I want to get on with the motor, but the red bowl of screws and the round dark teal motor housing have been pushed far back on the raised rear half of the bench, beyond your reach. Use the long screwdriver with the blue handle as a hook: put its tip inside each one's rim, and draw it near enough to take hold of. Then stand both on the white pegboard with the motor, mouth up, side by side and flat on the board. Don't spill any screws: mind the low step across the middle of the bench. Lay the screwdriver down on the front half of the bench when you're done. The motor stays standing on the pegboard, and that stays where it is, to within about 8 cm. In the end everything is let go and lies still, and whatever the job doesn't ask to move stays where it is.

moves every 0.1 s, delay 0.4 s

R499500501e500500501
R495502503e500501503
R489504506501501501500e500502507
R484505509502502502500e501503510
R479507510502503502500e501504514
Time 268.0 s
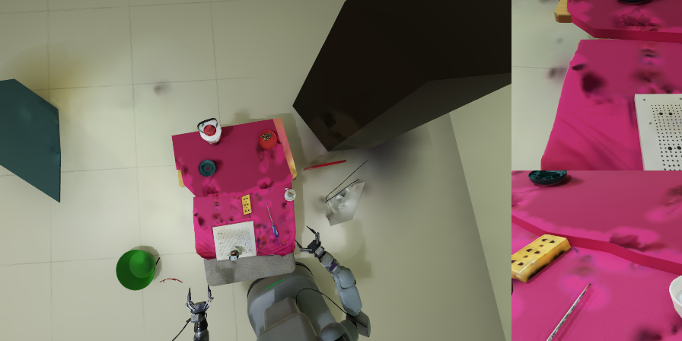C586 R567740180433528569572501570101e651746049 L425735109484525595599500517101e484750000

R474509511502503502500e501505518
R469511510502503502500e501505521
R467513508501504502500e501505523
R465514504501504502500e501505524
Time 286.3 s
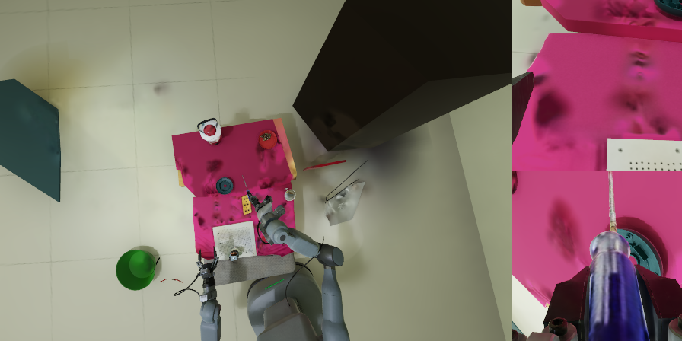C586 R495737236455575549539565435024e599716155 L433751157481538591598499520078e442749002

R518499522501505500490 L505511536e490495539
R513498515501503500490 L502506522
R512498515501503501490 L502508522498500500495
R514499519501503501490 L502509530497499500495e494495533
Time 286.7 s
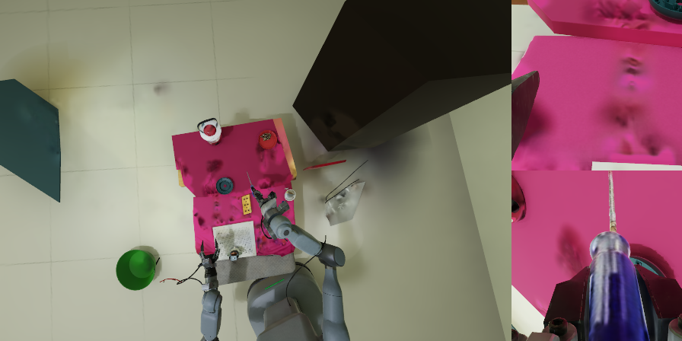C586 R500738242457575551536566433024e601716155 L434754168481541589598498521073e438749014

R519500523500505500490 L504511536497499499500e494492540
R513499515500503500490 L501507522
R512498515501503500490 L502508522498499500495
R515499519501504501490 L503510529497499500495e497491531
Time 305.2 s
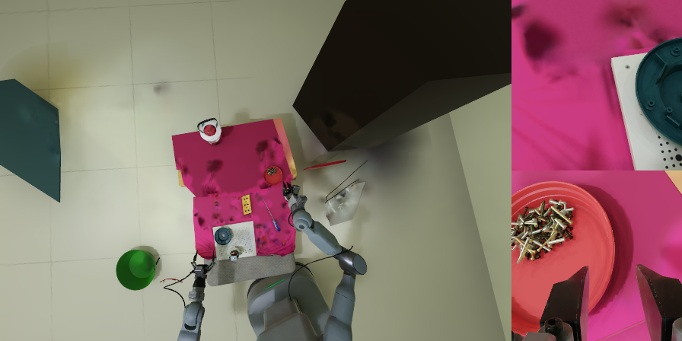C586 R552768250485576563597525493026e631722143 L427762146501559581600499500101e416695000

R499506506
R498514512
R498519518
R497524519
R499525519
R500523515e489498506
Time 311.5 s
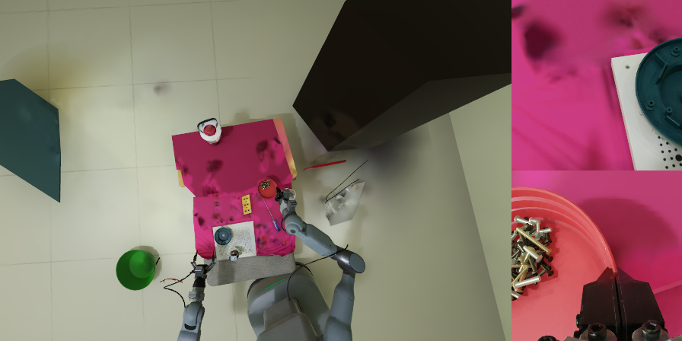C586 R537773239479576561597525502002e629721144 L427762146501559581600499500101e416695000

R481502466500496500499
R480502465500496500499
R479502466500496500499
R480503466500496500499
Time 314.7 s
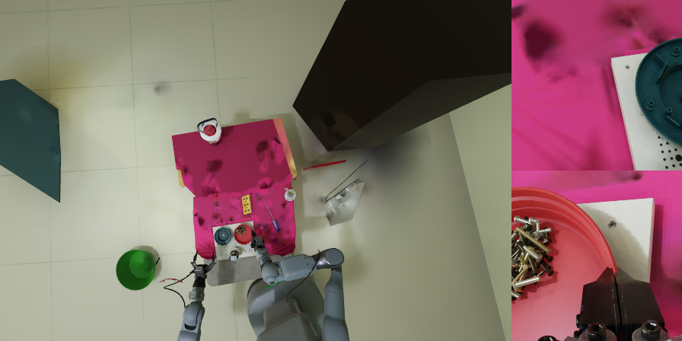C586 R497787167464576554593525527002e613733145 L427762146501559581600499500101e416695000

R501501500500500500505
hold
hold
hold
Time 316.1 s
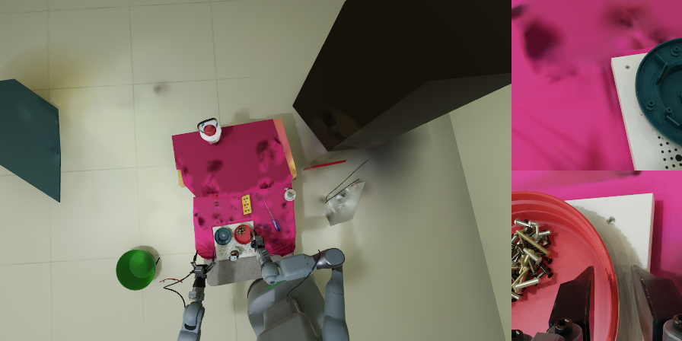C586 R497787167464576554593525527020e613730146 L427762146501559581600499500101e416695000

R521455486501499500540
R520456486501499500540
R513467488500499501540
R508476494501500501536e507474507
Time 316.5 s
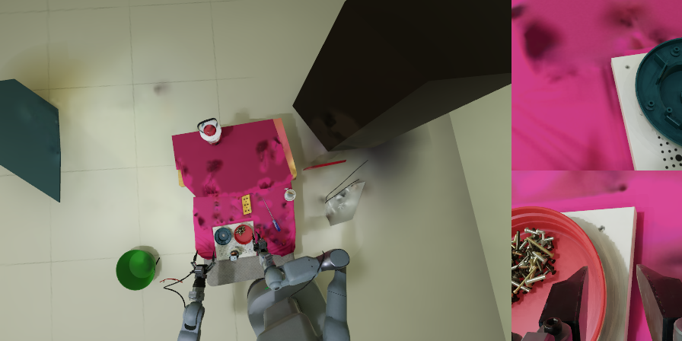C586 R504774164464577553593525526040e617724148 L427762146501559581600499500101e416695000

R504489497501500501522e503479507
R501495501501499500511
hold
hold
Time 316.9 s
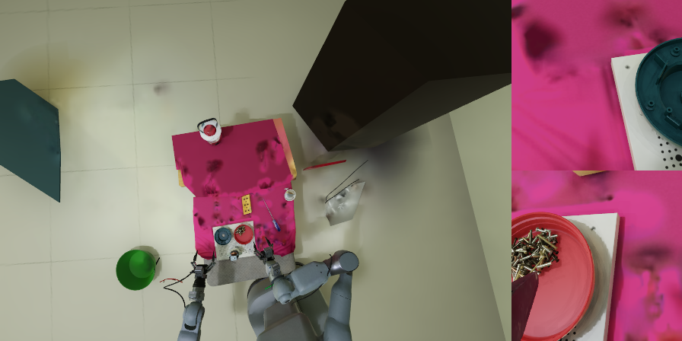C586 R510762160464577553593525527084e621718149 L427762146501559581600499500101e416695000

hold
hold
hold
hold
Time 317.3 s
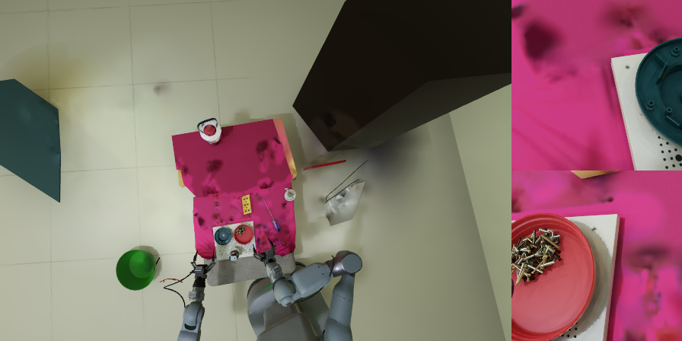C586 R511761159464576554593525527101e622713151 L427762146501559581600499500101e416695000

hold
hold
hold
hold
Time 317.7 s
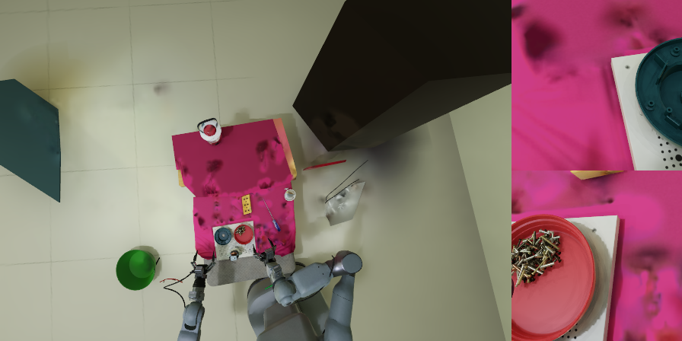C586 R510760159464576554593525527101e622713151 L427762146501559581600499500101e416695000

hold
hold
hold
hold
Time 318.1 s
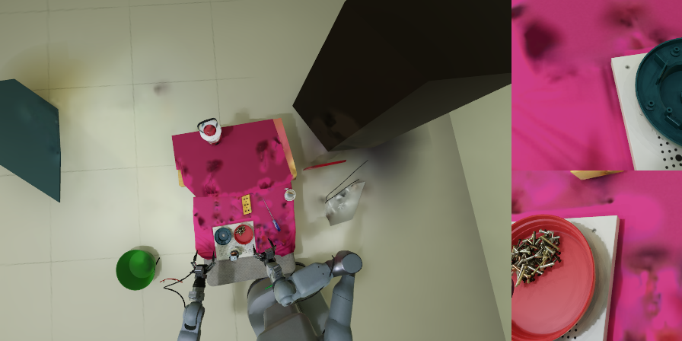C586 R510760159464576554593525527101e622713151 L427762146501559581600499500101e416695000

hold
hold
hold
hold
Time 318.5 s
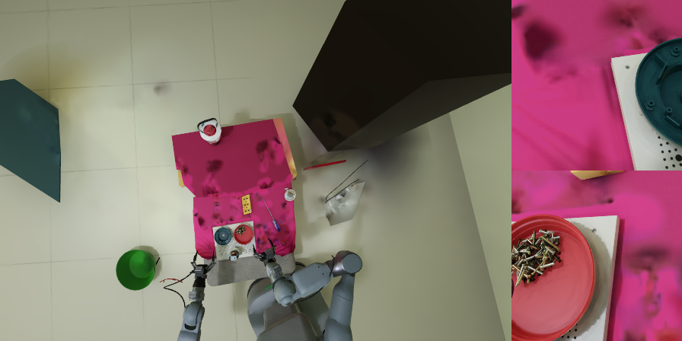C586 R511760159464576554593525527101e622713151 L427762146501559581600499500101e416695000

done
